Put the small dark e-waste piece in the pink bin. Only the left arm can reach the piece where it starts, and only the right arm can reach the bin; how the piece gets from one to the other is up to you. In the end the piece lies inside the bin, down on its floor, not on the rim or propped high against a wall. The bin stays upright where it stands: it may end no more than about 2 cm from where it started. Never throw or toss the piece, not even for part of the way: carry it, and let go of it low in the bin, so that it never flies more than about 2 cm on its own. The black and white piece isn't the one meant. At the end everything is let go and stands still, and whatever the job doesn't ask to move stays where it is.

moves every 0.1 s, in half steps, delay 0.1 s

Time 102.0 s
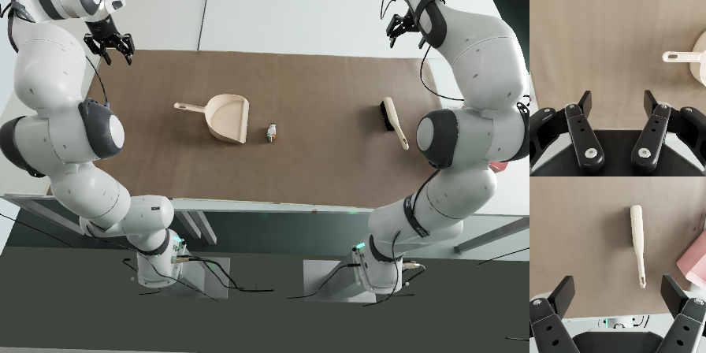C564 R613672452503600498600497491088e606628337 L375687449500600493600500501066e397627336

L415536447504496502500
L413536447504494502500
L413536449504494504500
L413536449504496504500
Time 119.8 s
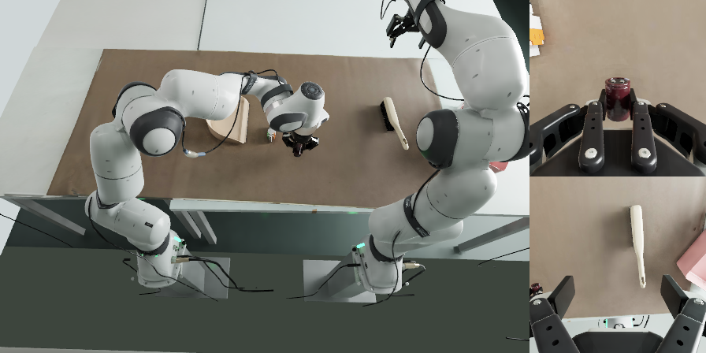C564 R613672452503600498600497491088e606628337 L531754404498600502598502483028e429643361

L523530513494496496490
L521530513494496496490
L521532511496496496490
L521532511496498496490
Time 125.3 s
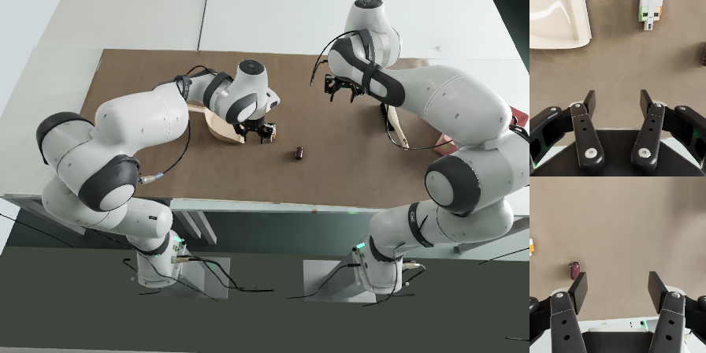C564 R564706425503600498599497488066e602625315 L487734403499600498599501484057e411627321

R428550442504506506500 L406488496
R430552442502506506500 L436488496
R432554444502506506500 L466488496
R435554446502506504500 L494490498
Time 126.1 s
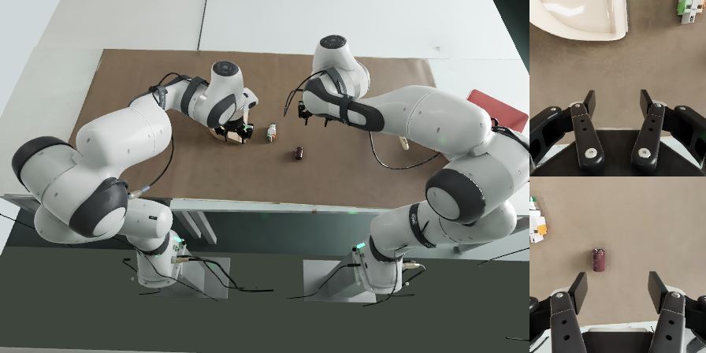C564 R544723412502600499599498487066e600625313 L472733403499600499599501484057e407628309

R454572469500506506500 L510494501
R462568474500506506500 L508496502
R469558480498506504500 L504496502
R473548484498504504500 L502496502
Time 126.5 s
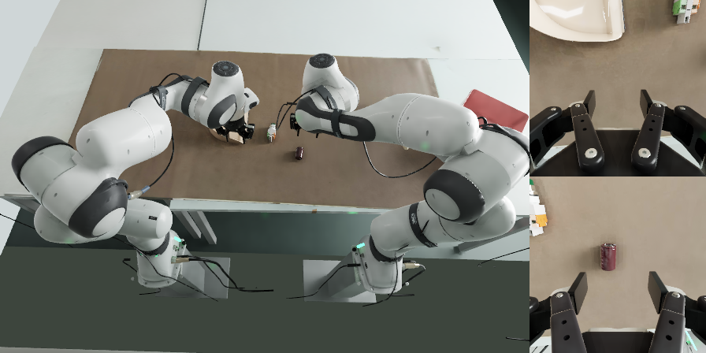C564 R538733408502600500599499486066e599625314 L473733402500600500599500483057e407628309

R477538487 L502496502
R481532489
R485528491
R487526491
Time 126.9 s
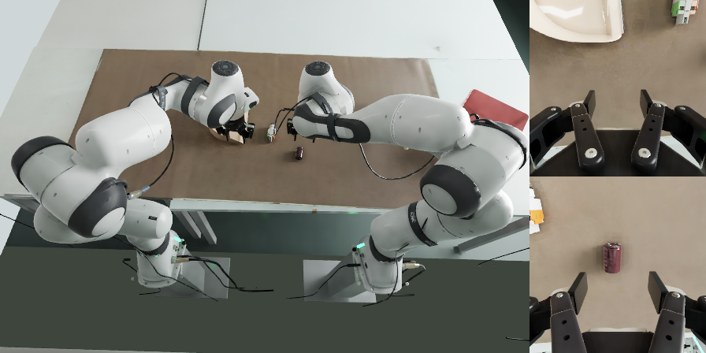C564 R536738407501600499599499486066e598625317 L473732403500600500599500483057e407628309

R489524491
R489524491
R489522491
R490516493
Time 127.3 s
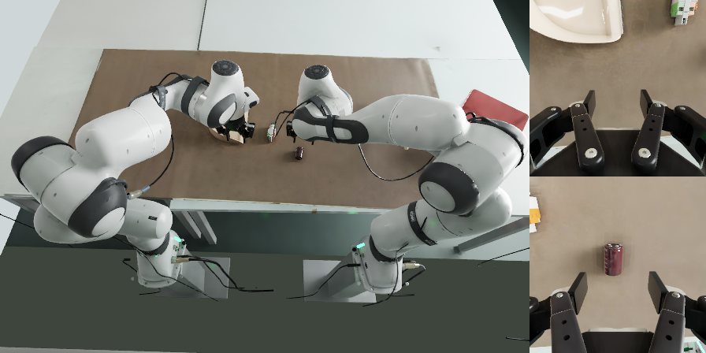C564 R536741407501600499599499486066e597625318 L473732403500600500599500483057e407628309

R490512493
R490508495
R492506495
R492504495
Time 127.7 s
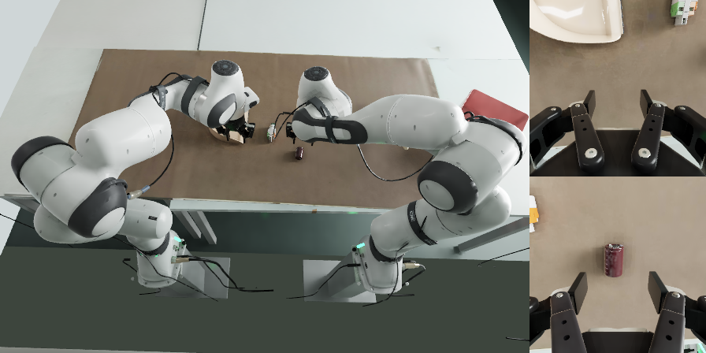C564 R535743406501600499599499485066e597625319 L473732403500600500599500483057e407628309

R492504493
R492504493
R494504494
R498502496
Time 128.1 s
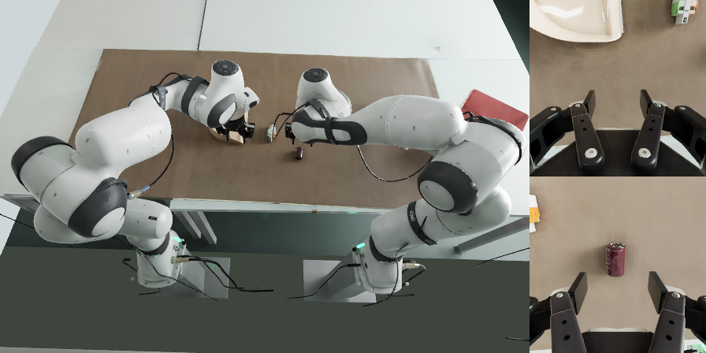C564 R535743406500600500599500485066e597625319 L473732403500600500599500483057e407628309

hold
hold
hold
hold
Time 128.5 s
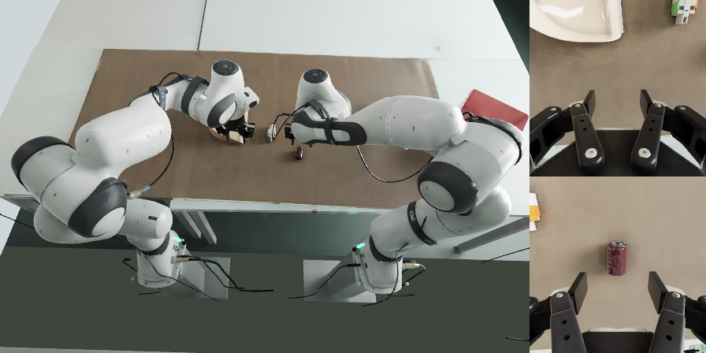C564 R534744406500600499599500484066e597625319 L473732403500600500599500483057e407628309

R502522498
R502546494
R500546492
R500554494
R498552498
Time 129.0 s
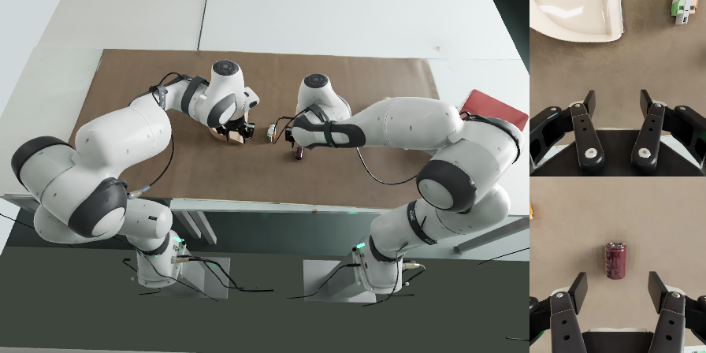C564 R535748405499600500599501484066e596625320 L473732403500600500599500483057e407628309

R498548500
R498544502
R500536504
R500530504
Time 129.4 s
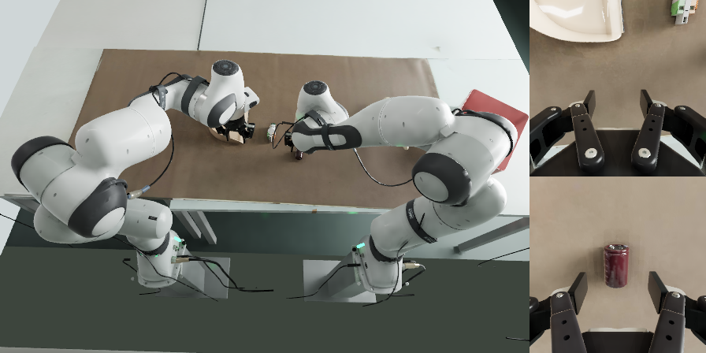C564 R534755404498600499599502483066e595626324 L473732403500600500599500483057e407628309

R502524506
R502524506
R504524506504498496500
R504524506504498496500
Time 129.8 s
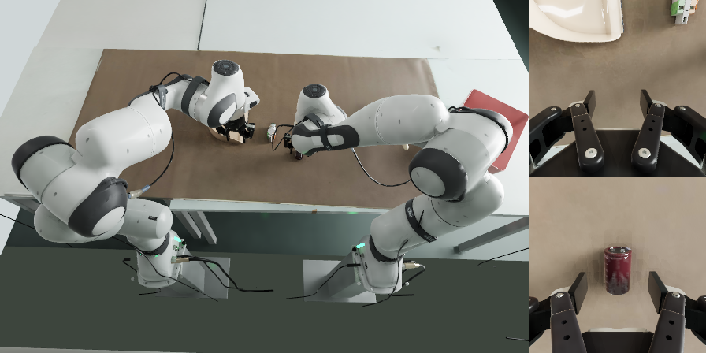C564 R534758404497600498598502483066e594626326 L473732403500600500599500483057e407628310

R506520506504498494500
R506514506504496494500
R506508508504496494500
R507506510504496494500
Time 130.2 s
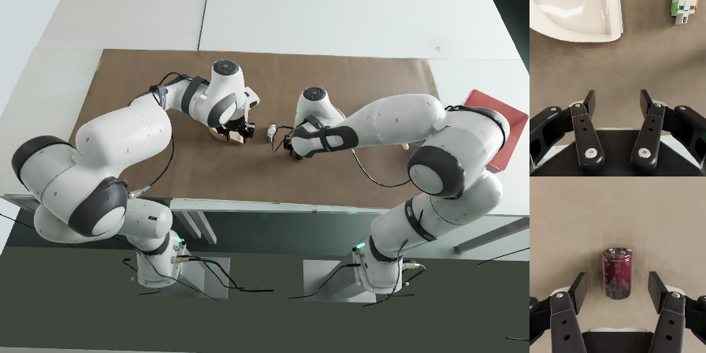C564 R533760403497600498598503482066e594626328 L473732403500600500599500483057e407628310

R507504510504496494500
R507504510504496494500
R504504508502496496500
R502504506
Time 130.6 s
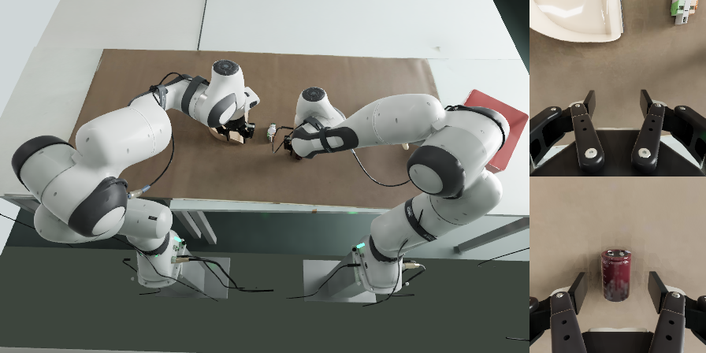C564 R534761404499600499599501483066e594627328 L473732403500600500599500483057e407628310

R500502506
R500500506
R498498506
R498498504
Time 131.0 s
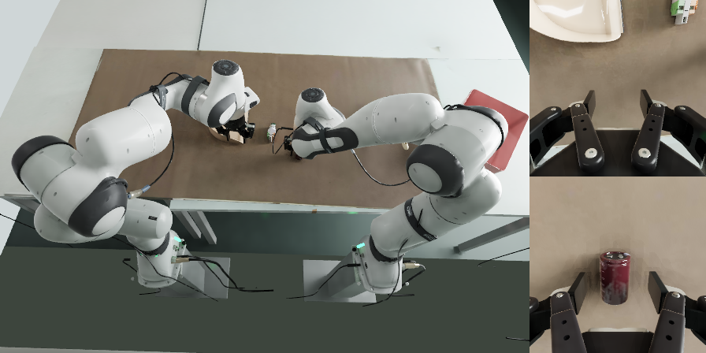C564 R534761404499600500599500484066e593627329 L473732403500600500599500483057e407628310

hold
hold
hold
hold
R502500498500500498460
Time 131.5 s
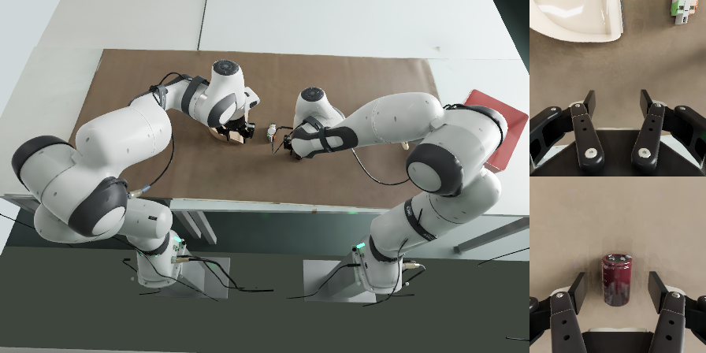C564 R534761405499600500599501484066e593627329 L473732403500600500599500483057e407628310

R502498498500500498460
R502498498500500498460
R502498498500500500460
R502498498500502500464
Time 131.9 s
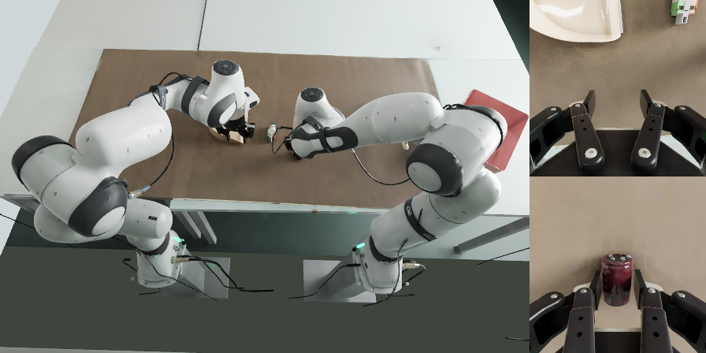C564 R534761405500600500599500484032e593627329 L473732403500600500599500483057e407628310

R502498498500502500472
R502498498500500500472
R502498498500500500472
hold
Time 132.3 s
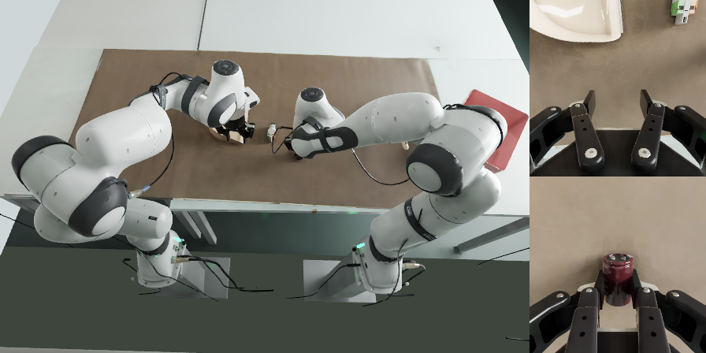C564 R534761405500600500599500484029e593627328 L473732403500600500599500483057e407628310

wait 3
R502466498
R502434498
R502390500
R502356500
R514338497
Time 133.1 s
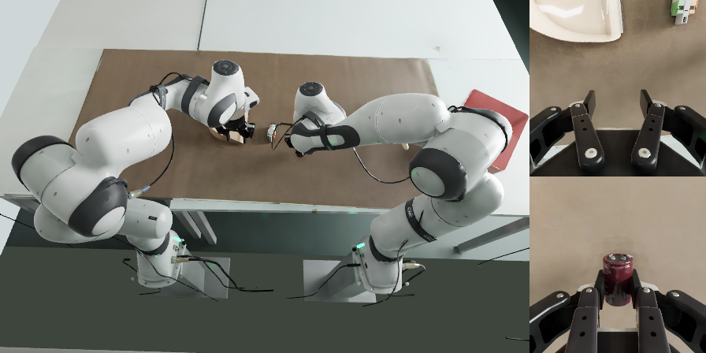C564 R535754405502600499599498484029e595626325 L473732403500600500599500483057e407628310

R524336497500498506490
R548354497498498508490
R564374500499498510490
R548420499499498510490
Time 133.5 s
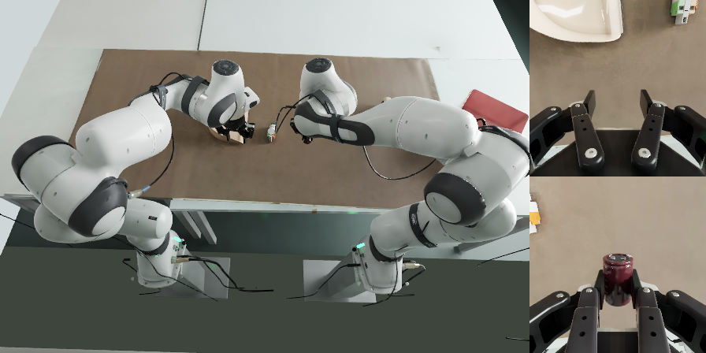C564 R540731406505600501598496482029e599625312 L473732403500600500599500483057e407628310

R526456496497496510490
R502484492497496510490
R489498491497496510490
R486500493497496510490
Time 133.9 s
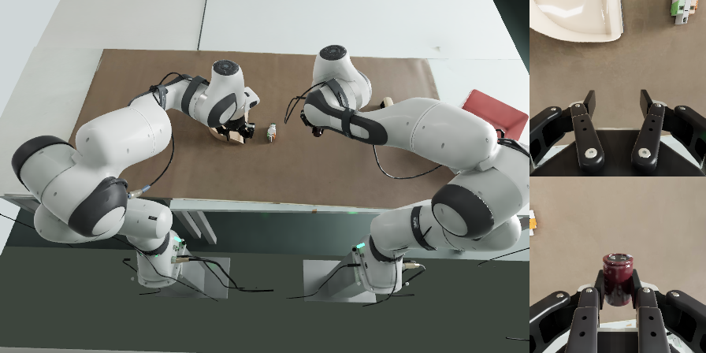C564 R546723407505600501598496482029e602625306 L473732403500600500599500483057e407628310

R486500493497496510490
R490500495497496510490
R496500498498498506490
hold
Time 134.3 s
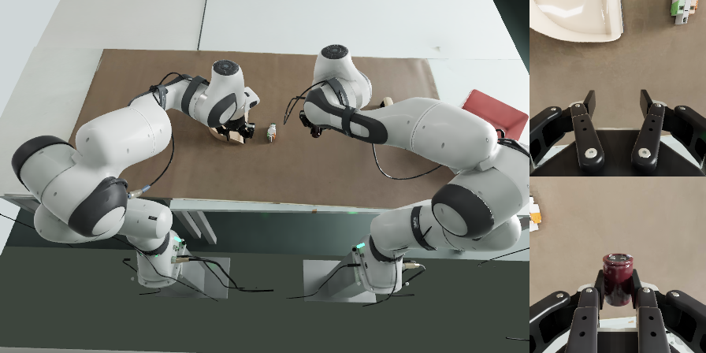C564 R545723406501600499599499483029e602625306 L473732403500600500599500483057e407628310

hold
hold
hold
hold
hold
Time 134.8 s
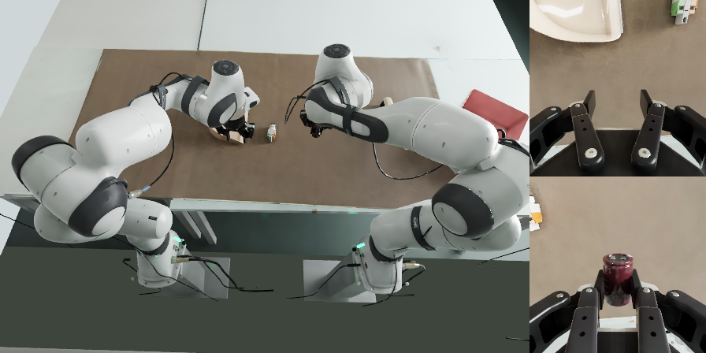C564 R545723406500600499599500483029e602625306 L473732403500600500599500483057e407628310

hold
hold
hold
hold
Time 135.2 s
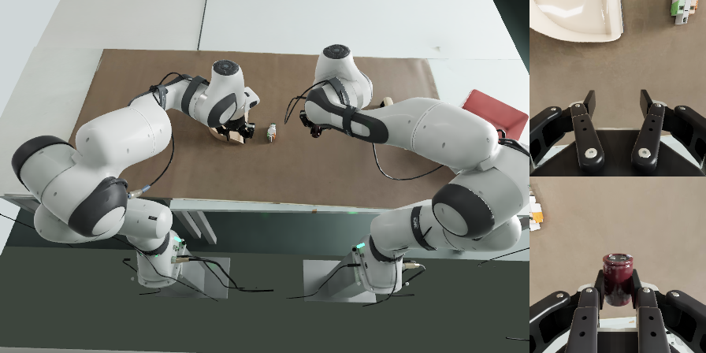C564 R545723406500600499599500484029e602625306 L473732403500600500599500483057e407628310

hold
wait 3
R528502502500496500490
R559502506500492500490
R573502508500490500490
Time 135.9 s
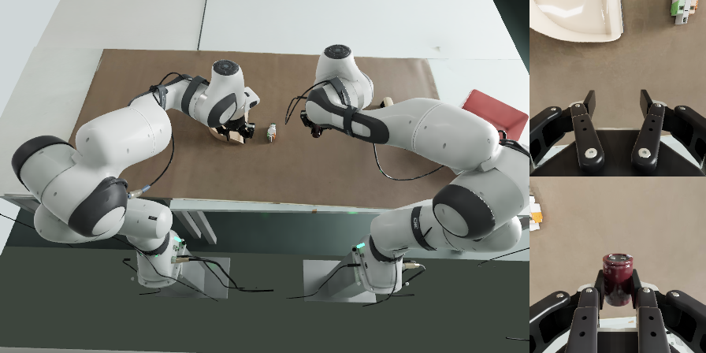C564 R546723406500600499599500484029e602625305 L473732403500600500599500483057e407628310

R589500509502488500490
R595498510502486498490
R603498512504486498490
R609500513504486496490
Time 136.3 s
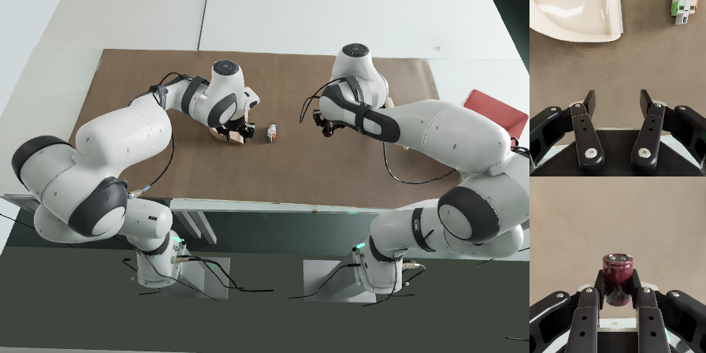C564 R558723407497600498599503490029e605626301 L473732403500600500599500483057e407628310

R613500513504486494490
R615500515504484492490
R617500515504484492490
R617500515503484490490
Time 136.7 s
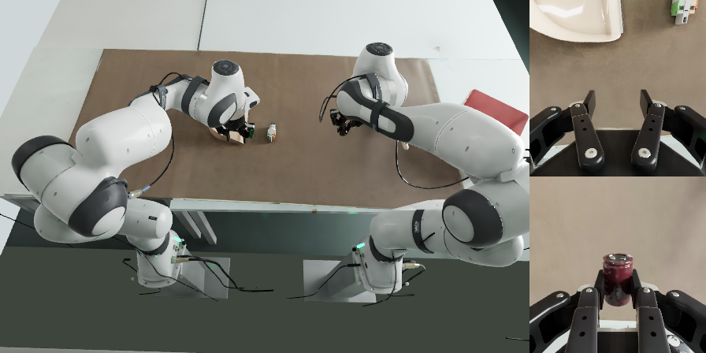C564 R571723408496600499600504495029e607626298 L473732403500600500599500483057e407628310

R619500515503484490490
R619500515503484490490
R619500515503484490490
R619500515503486490490
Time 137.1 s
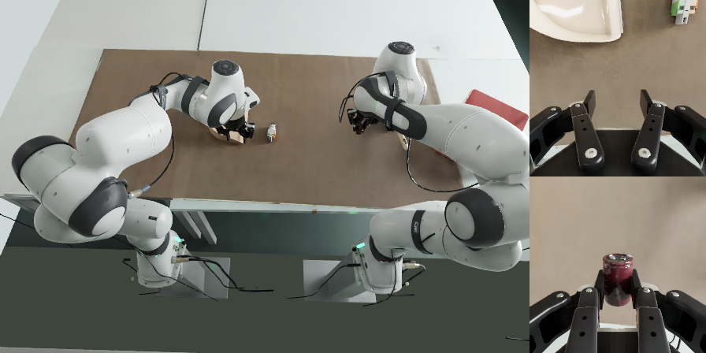C564 R586724410495600499600505502029e609627297 L473732403500600500599500483057e407628310

R619500513501486490490
R619498513501484490490
R619498513501484490490
R619498513501484490490
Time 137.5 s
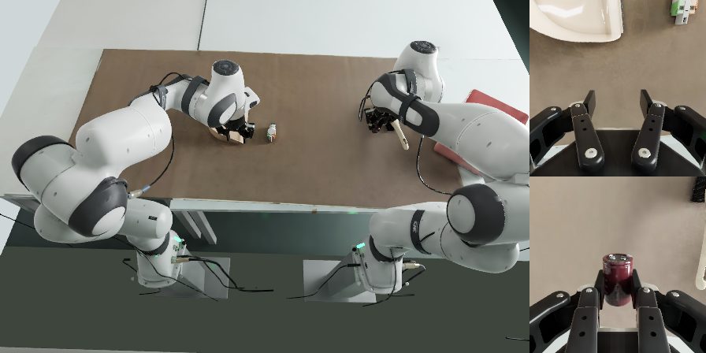C564 R600724412495600500600505509029e610627296 L473732403500600500599500483057e407628310

R621498515501484490490
R621498515499486490490
R621498517499486488490
R623496518497486488490
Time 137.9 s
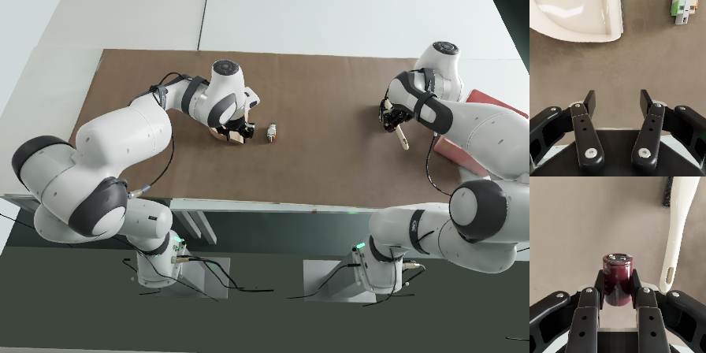C564 R615724412495600501599505516029e611627296 L473732403500600500599500483057e407628310

R624498522497484488490
R626500524497484488490
R628502526495486488490
R630504526493486486490
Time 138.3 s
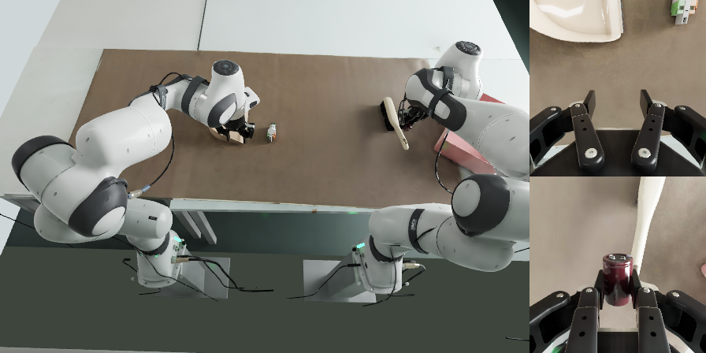C564 R629724413494600503597505522029e613627297 L473732403500600500599500483057e407628310

R632504526493486486490
R632504526493486486490
R634504524493486486490
R634504522493484486490
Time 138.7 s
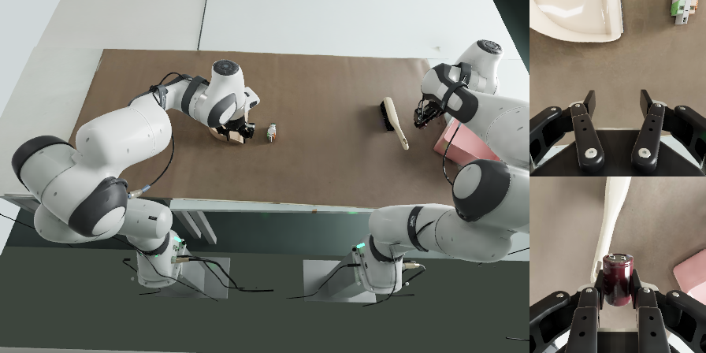C564 R643724415494600503596505528029e614626302 L473732403500600500599500483057e407628310

R634504522491484487490
R633504520491486487490
R634504522491486487490
R632506522491486489490
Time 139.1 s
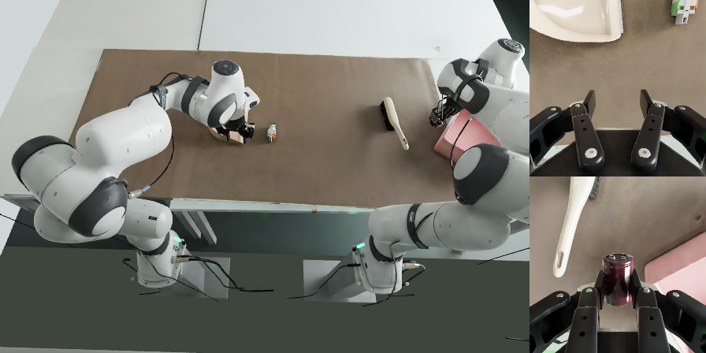C564 R658724417495600504594503535029e615626308 L473732403500600500599500483057e407628310

R630506522491486491490
R628506522491486491490
R624506524492486493490
R622506525492486495490
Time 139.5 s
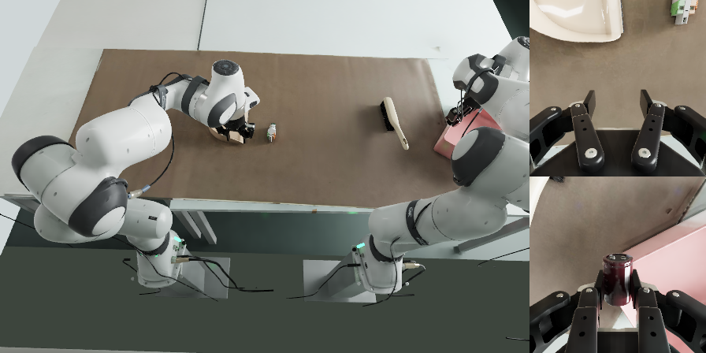C564 R674724418498600503591501542029e617625317 L473732403500600500599500483057e407628310

R622508525494486494490
R624512524492488495490
R624514522492488495490
R620526523492488495490
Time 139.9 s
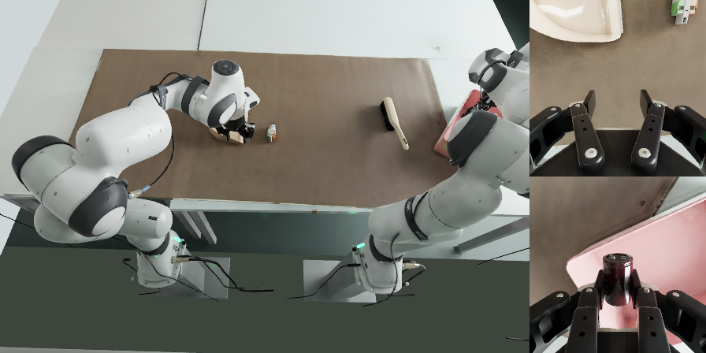C564 R689724420498600504588500547029e618626327 L473732403500600500599500483057e407628310

R616538523490488497490
R614546521490490497490
R603564520490492497490
R593578518490496497490
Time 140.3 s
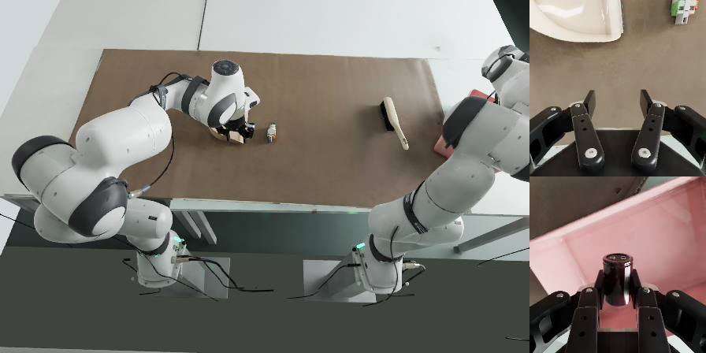C564 R703728422498600504586500552029e620629338 L473732403500600500599500483057e407628310

R583588519492496496490
R567598518492498496490
R551602515492496496490
R537598514492496498490
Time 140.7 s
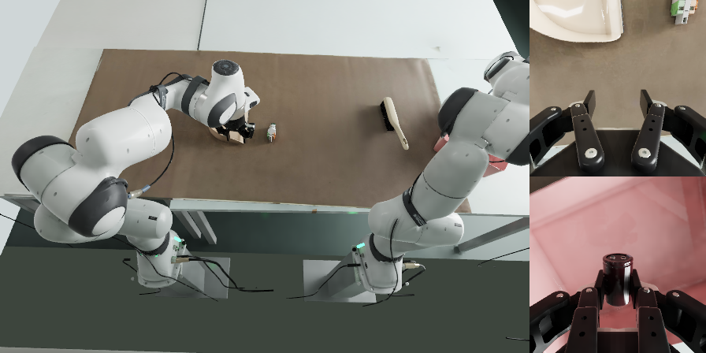C564 R712738423499600503586499552029e623634349 L473732403500600500599500483057e407628310

R527584514494496498490
R521572513494496498490
R517560511
R513552509
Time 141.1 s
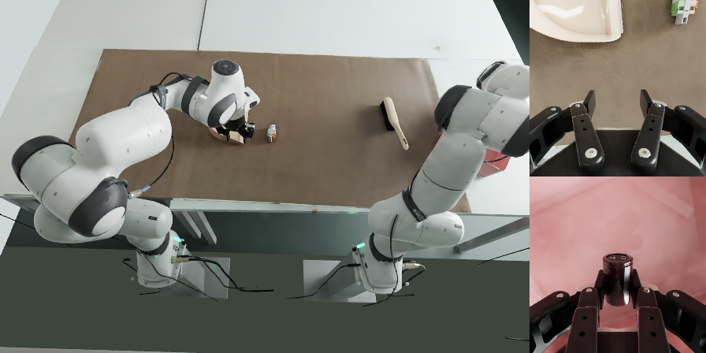C564 R715749423500600501585499552029e625638356 L473732403500600500599500483057e407628310

R510548507
R510542507
R508542505
R508542505
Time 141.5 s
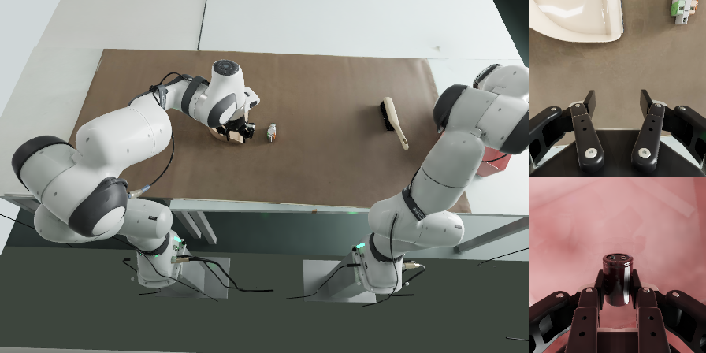C564 R715752424501600501585499552029e626640358 L473732403500600500599500483057e407628310

R508544504
R508544504
R506540504
R506534504
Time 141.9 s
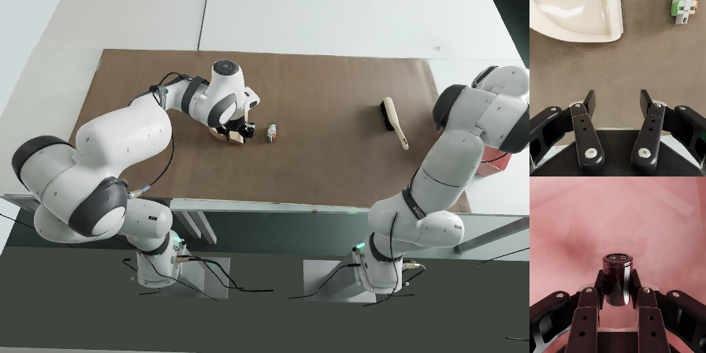C564 R716755424501600501585499552029e626640359 L473732403500600500599500483057e407628310

R506528506
R506526506
R506524506
R508522504
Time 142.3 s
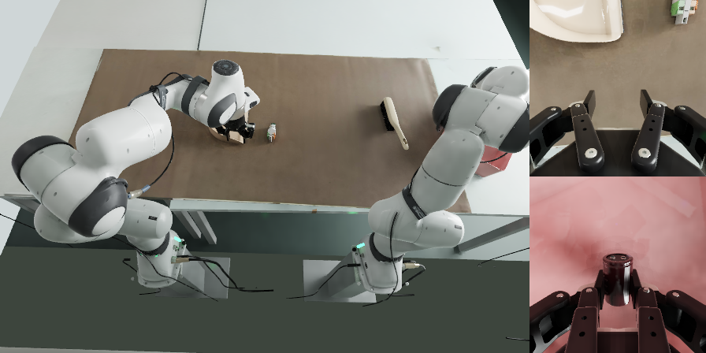C564 R715757424500600500585499553029e627641360 L473732403500600500599500483057e407628310

R508516505
R508506505
R504500506
R502496504
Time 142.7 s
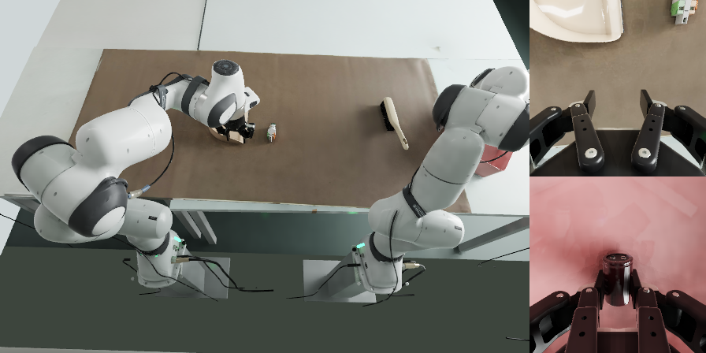C564 R716760424500600499585500553029e628643361 L473732403500600500599500483057e407628310

R498494500
R496496498
R496496496
R496498496
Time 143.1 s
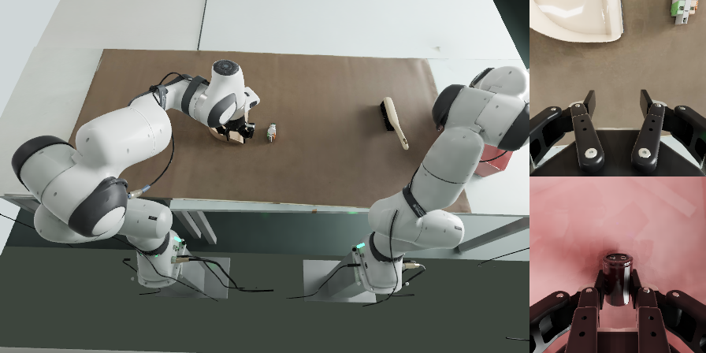C564 R717759425501600499584500554029e628643362 L473732403500600500599500483057e407628310

R496498496
R496498496
R496496496
R496496498
R496496498
R498496498
R498496498502502502529
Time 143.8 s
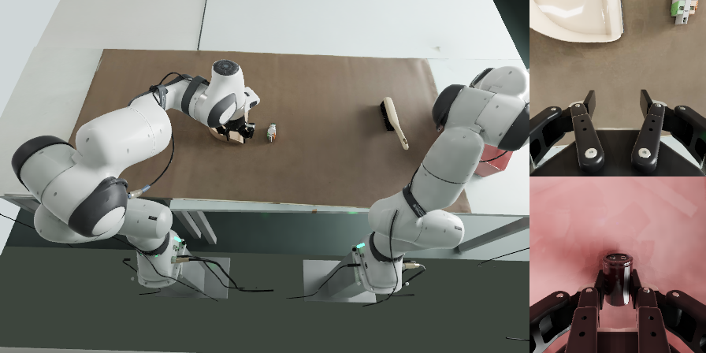C564 R717759425500600499584500554029e628643362 L473732403500600500599500483057e407628310

R498496498502502502529
R498496498502500500529
R498498498500500500522
R498500498500500500510
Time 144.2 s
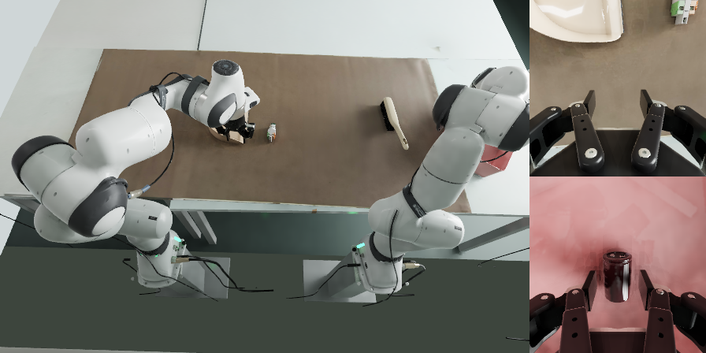C564 R717759425500600500585500553052e628643361 L473732403500600500599500483057e407628310

R498502498
R498504498
R498504498
R498504498
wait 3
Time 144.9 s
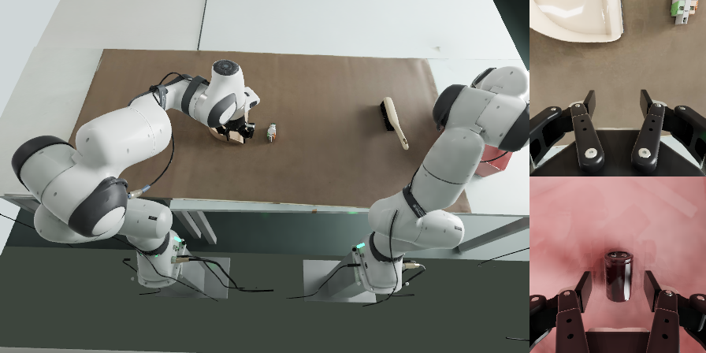C564 R716759424499600500585501553057e628642361 L473732403500600500599500483057e407628310

R500464502
R500430502
R500384502
R502348498
R505330492
R505328490494502496500
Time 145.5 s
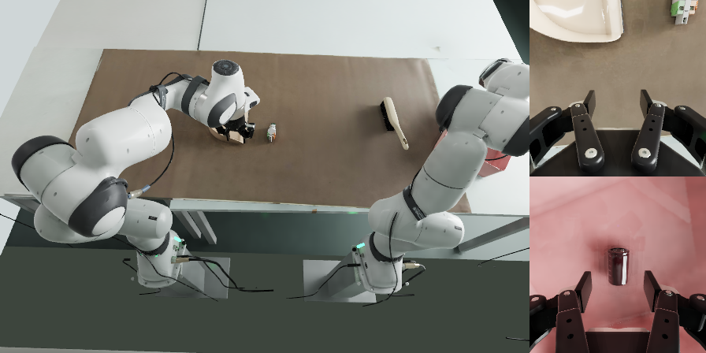C564 R716745426498600502584501554057e627639356 L473732403500600500599500483057e407628310

R507382490494504494500
R509436489492504495500
R511482491490506493500
R513504491488506493500
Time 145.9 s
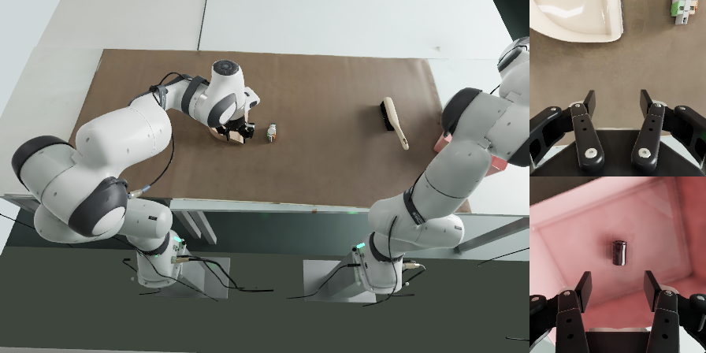C564 R715726426497600505583500555057e625634348 L473732403500600500599500483057e407628310

R514506493490506493500
R513506491490504493500
R514504493492504495500
R512502497494502496500
